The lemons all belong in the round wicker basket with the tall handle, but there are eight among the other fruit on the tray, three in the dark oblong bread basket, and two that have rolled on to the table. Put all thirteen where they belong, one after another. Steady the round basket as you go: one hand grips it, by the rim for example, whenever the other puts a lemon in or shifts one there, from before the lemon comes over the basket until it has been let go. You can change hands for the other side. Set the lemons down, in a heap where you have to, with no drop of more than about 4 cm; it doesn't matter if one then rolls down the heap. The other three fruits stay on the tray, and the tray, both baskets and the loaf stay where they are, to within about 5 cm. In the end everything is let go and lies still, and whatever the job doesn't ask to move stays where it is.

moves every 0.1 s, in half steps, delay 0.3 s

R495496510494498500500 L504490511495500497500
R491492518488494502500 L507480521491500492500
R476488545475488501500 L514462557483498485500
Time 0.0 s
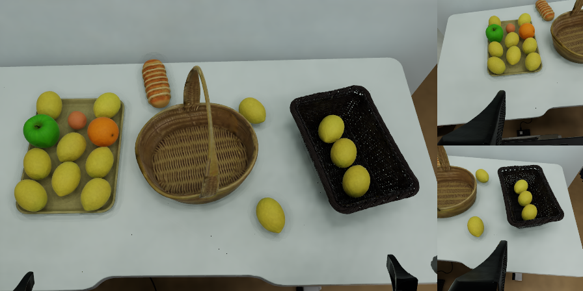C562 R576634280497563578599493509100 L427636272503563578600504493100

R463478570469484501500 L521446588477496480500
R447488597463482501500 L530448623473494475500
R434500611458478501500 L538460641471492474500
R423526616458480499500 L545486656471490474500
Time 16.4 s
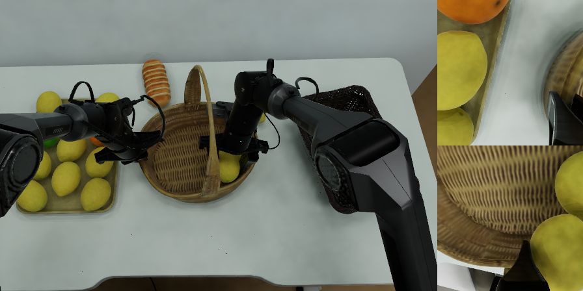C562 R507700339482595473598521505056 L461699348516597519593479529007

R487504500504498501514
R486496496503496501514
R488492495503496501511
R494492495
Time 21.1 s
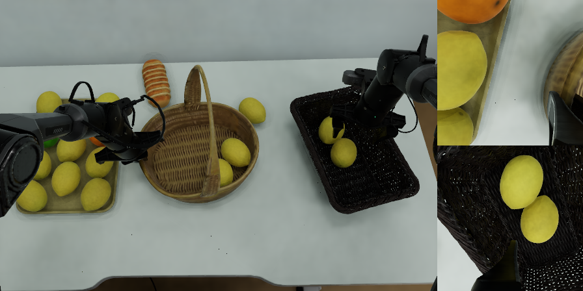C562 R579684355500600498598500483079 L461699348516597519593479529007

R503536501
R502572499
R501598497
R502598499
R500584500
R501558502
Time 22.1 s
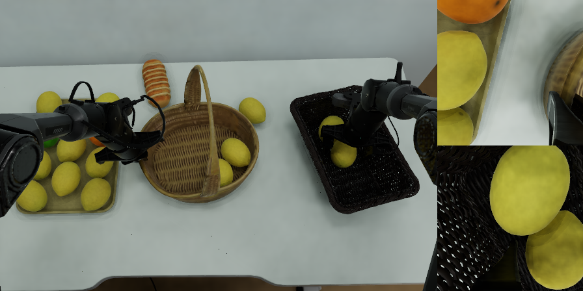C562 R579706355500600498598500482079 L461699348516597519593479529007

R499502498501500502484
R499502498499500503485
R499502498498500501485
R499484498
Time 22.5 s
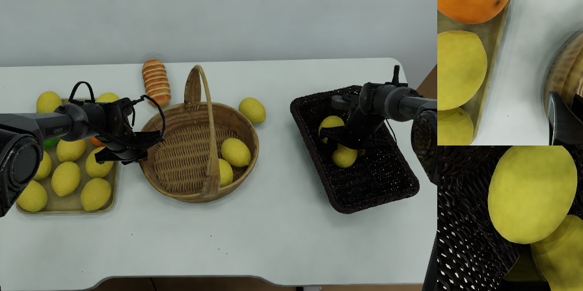C562 R579707355500600498598500482055 L461699348516597519593479529007

R499466498
R492430496498500507490
R486396496499502511490
R455370495497504524490
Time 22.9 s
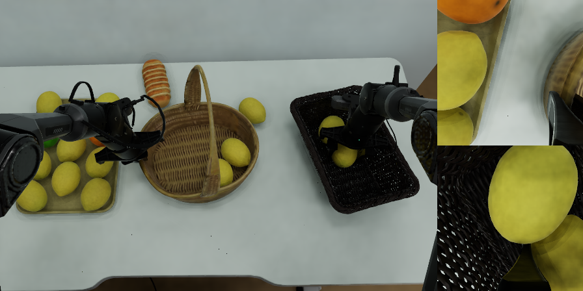C562 R579705355500600498598500483055 L461699348516597519593479529007

R423358495494508533490
R381372494494510542490
R352392490493510544490
R329424489496512539490
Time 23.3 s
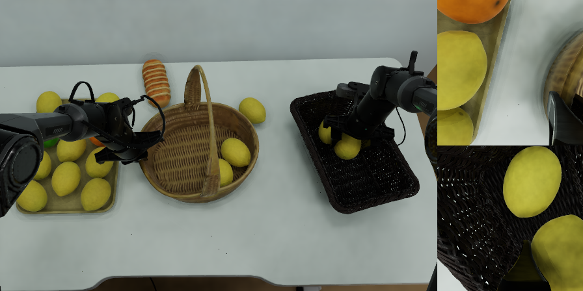C562 R574690355490599497597509480055 L461699348516597519593479529007

R321444489496514533490
R319466496498514521490
R319480505500516515490
R330508526506516500490
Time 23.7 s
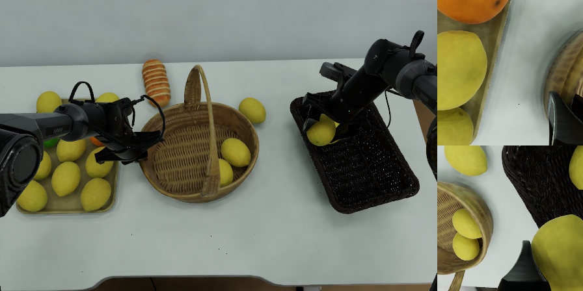C562 R550678353469595495592528473055 L461699348516597519593479529007

R339536542508516491490
R369568562510514480490
R399590574512510471490
R437594572513508469490
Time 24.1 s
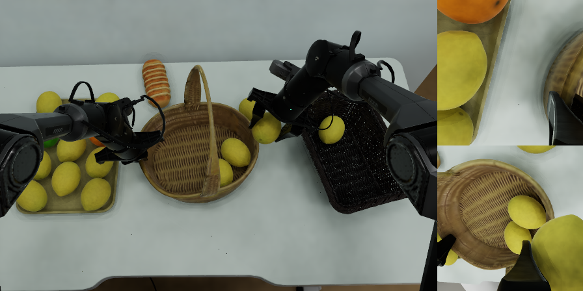C562 R518681356468595499589530466055 L461699348516597519593479529007

R461590563510506472490
R482572541505504477490
R493556523503502482490
R497534511501502489490
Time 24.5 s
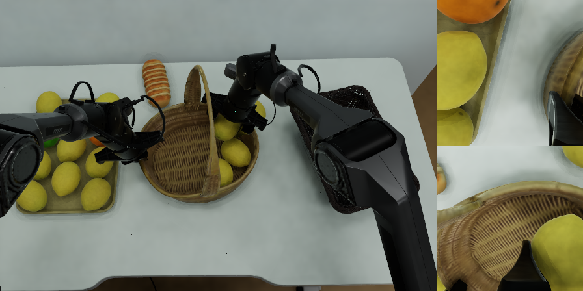C562 R507697366481598506591519465055 L461699348516597519593479529007

R502524508502502493490
R507512508503502495516
R509504508503502497516
R507500510503502497512
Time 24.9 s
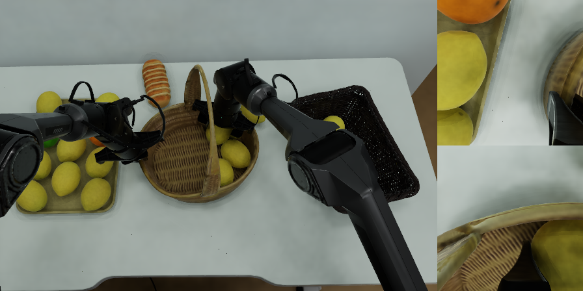C562 R504705368488599506592513464055 L461699348516597519593479529007

R505494509
R504494507
R502492508
R502492508
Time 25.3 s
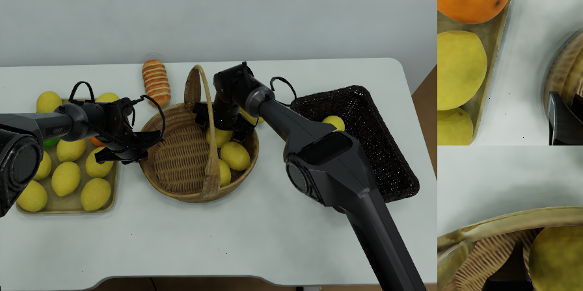C562 R505707368489599506593512464070 L461699348516597519593479529007

R502492506
R501494504
R501496502
hold
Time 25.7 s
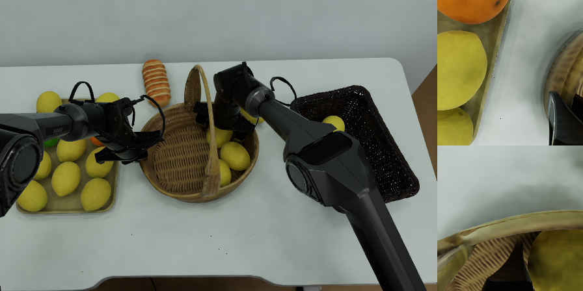C562 R506707368490599507593512464070 L461699348516597519593479529007

hold
hold
hold
R503482497499500503500
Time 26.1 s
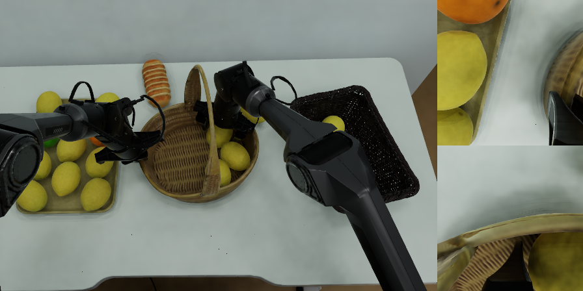C562 R506706369490599507592512464070 L461699348516597519593479529007

R506464498
R508438487501498510500
R509422474501498516500
R531406459501496525500
R548394460508496531500
R590400474508496527500
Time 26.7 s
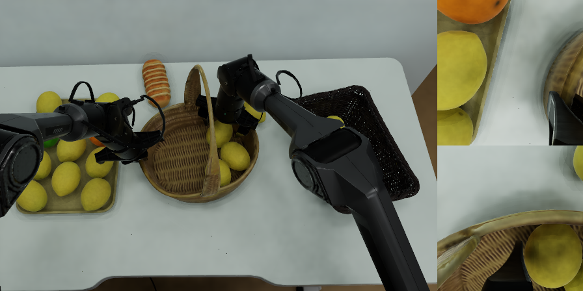C562 R508698367487599507592515464070 L461699348516597519593479529007

R623410491510498520500
R649430506508496506505
R661442512508496498505
R666456513503496489506
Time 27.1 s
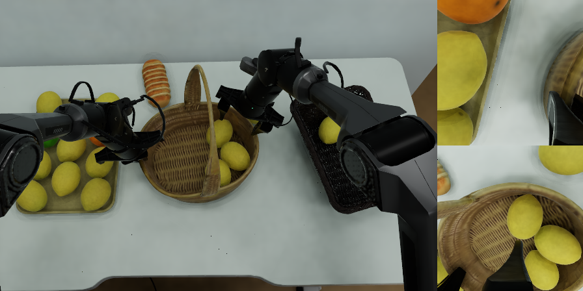C562 R521681362473596509589529465070 L461699348516597519593479529007

R668466508500494481500
R667486504497494470500
R664498509497494463500
R628532512499494465500
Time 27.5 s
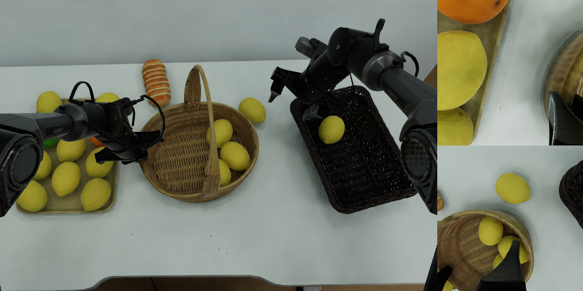C562 R548672366476596513590527466077 L461699348516597519593479529007

R596566512499496469500
R549584510498496480500
R519584509498498488500
R503556503
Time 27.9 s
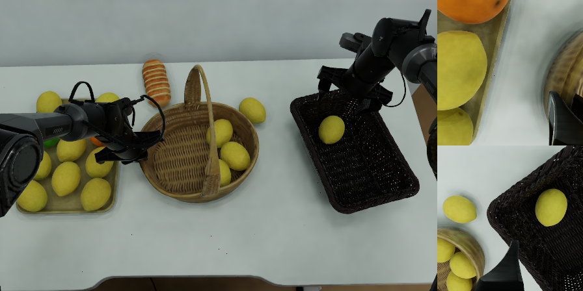C562 R571674368494599512594509467077 L461699348516597519593479529007

R498530501
R494514500
R494512500
R493512498
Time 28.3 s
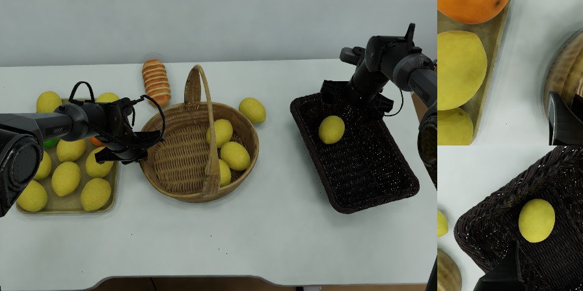C562 R575683369500599511595504468077 L461699348516597519593479529007

R493512498
R493510498
R497508499
R499504498
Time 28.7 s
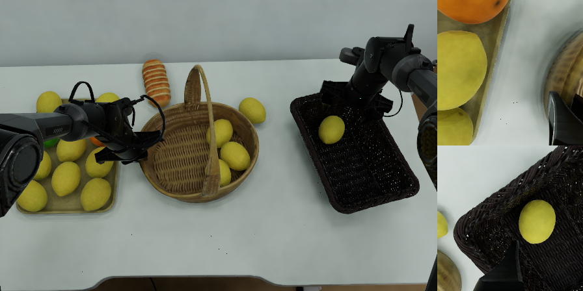C562 R574683369500599511595504468077 L461699348516597519593479529007

hold
hold
hold
hold
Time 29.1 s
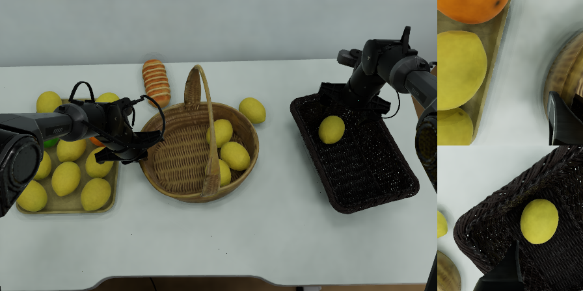C562 R574684369500599511595504469077 L461699348516597519593479529007

R501516504
R500536508
R502570512
R500596515
R500594513
R499582511
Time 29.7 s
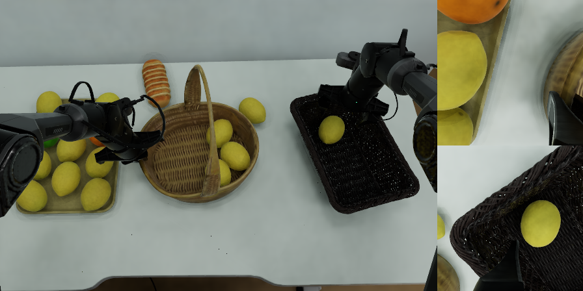C562 R574689369500599511595504468077 L461699348516597519593479529007

R499554511
R499536511
R499518509503498501462
R499506511503498501462
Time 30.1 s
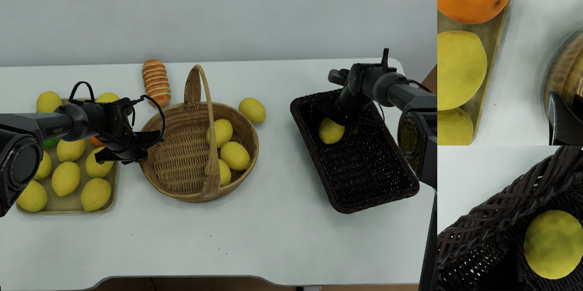C562 R574704370500600510595503468077 L461699348516597519593479529007

R499498511503498501476
R499496511503500501485
R499496509503500501486
R499496509503500501486
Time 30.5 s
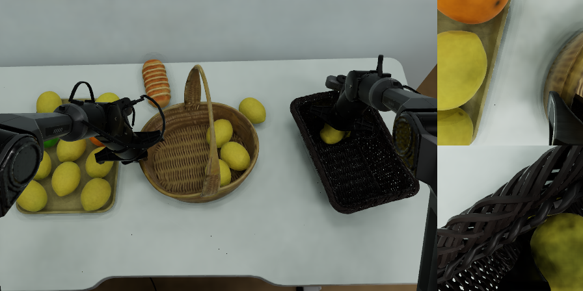C562 R574707370500600510595503469055 L461699348516597519593479529007

R498496507
R499498504
hold
hold
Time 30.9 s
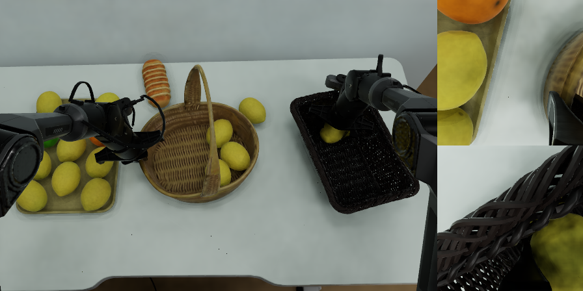C562 R574707371500599510595503469054 L461699348516597519593479529007

hold
R502482499
R501462497
R493420490499508504490
R481384481496514508490
R447368466491528518490
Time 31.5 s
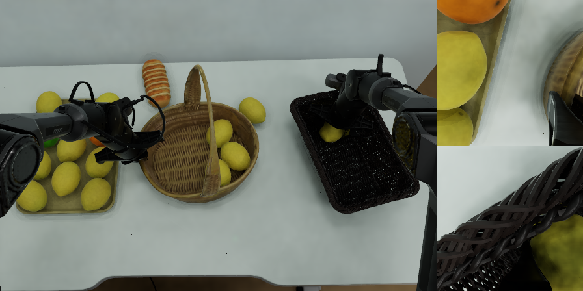C562 R574704372499599512595504469054 L461699348516597519593479529007

R417370457485538526490
R381398447481548531490
R356420443477554534490
R344456436473556534490
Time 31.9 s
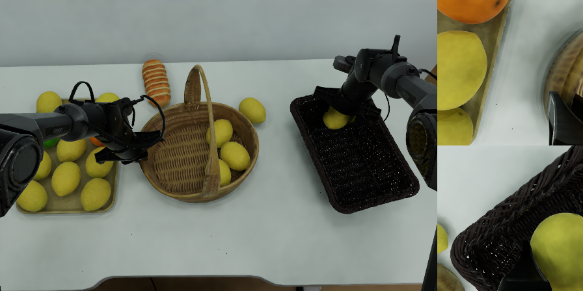C562 R569687370494599511590510458054 L461699348516597519593479529007

R341478435470556532490
R339498435467554529490
R337512436465552528490
R338528444461550523490
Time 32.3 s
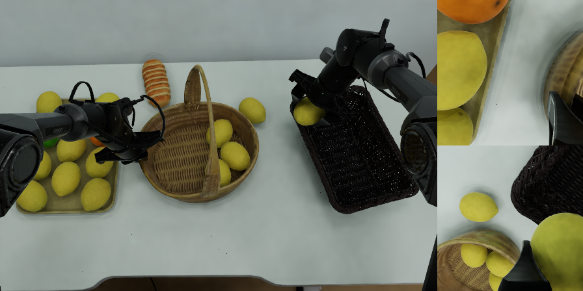C562 R545678362479598504571519432054 L461699348516597519593479529007

R338542452460548519490
R344556470460544513490
R349564479459540509490
R380574485466530504490
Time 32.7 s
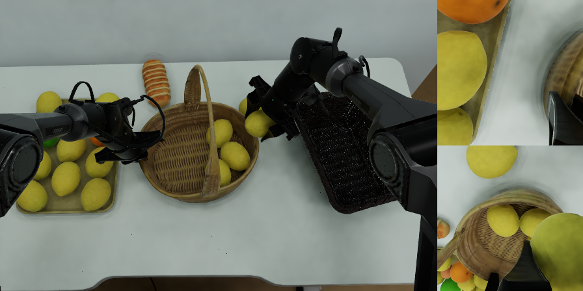C562 R518681355466594496547514413054 L461699348516597519593479529007

R410580486471522501490
R448572487480514498490
R470562486487508498490
R485542486491504499490
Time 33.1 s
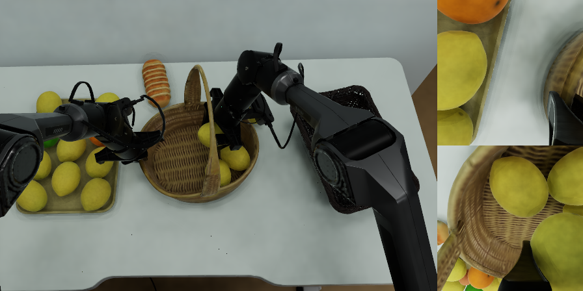C562 R496693354460591489529501404054 L461699348516597519593479529007

R491530490494502500490
R494516494496502499517
R494508495497502499517
R496502493497502499512
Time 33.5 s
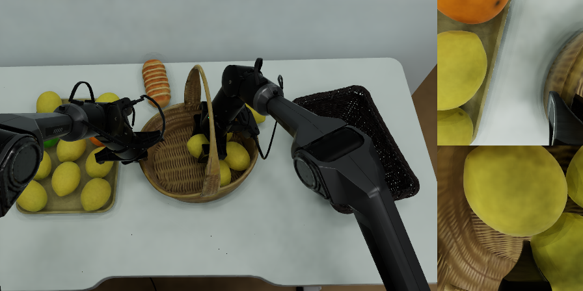C562 R493702353461591485527495404054 L461699348516597519593479529007

R498504488
R498504488
R499504490
R499504490
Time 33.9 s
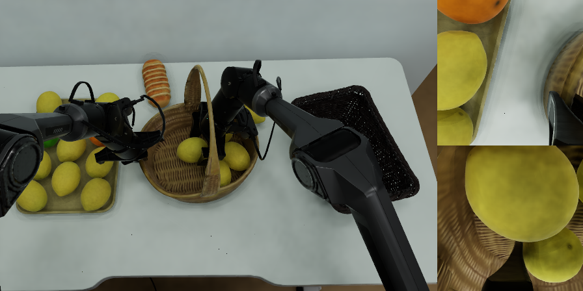C562 R492703354460591486526496403070 L461699348516597519593479529007

R500502492
R502500493
R503500495
R503500497
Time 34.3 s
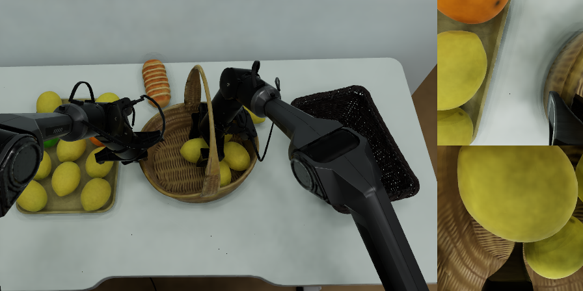C562 R492703353461591486525496403070 L461699348516597519593479529007

R503500497
hold
hold
R504484501500498500500
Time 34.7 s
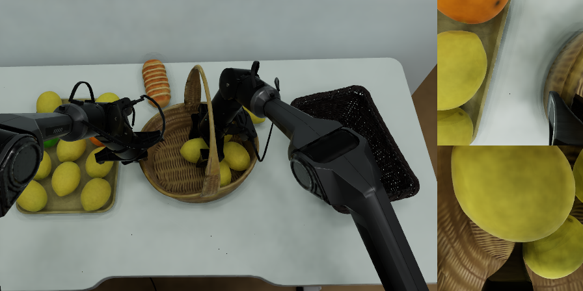C562 R492703352461591485525495403070 L461699348516597519593479529007

R506468500
R522436495509486503500
R536406495517476507500
R556396497531460511500
R567400500542448514500
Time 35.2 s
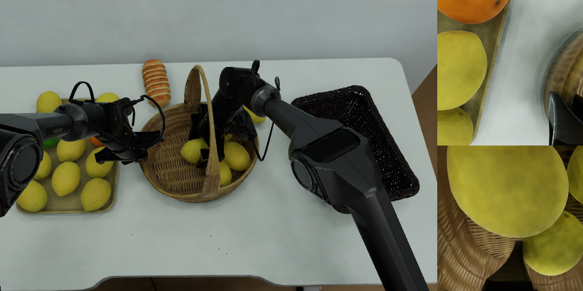C562 R492700351461591483527494404070 L461699348516597519593479529007

R571416507548442514500
R571428518553440515500
R570440535555438514500
R571446545554436512500
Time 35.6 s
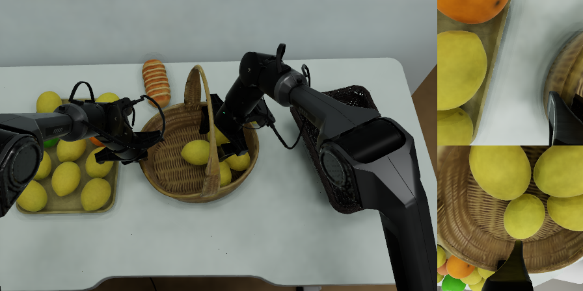C562 R503684348460591486552510415070 L461699348516597519593479529007

R569452560556436510500
R570458568555436508500
R566464578554434506500
R564468583554432506500
